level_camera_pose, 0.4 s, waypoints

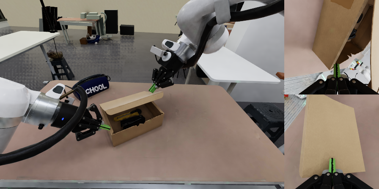R 60 320 443, -58 76 -31, -47 1 88, 0. L -116 377 278, 76 62 19, 38 -66 64, 0. Camera 484, 3 62 78, 100 -4 0
R515580361442576469453501588000 L471594319576562519538434564000

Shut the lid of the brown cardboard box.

R517590357445578470452500588000 L457580334568573504566437542040
